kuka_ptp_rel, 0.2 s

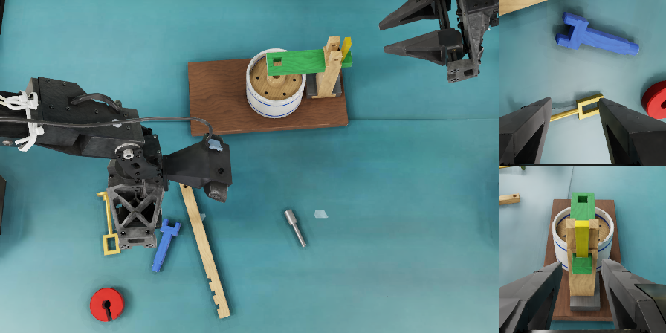R joints -68 -5 51 -93 -65 48, 210 -184 177, -9 94 -34, 100 9 0, 25. L joints 6 6 30 -16 60 11, -11 155 72, -25 8 -97, -97 -9 24, 34. Camera -157 4 837, 27 0 -96, 0 -100 0

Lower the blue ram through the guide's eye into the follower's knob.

R: GRIP(26.2)
L: PTP_REL {A1 1.33, A2 1.93, A3 -3.00, A4 -0.83, A5 2.31, A6 -14.16}
L: GRIP(32.8)
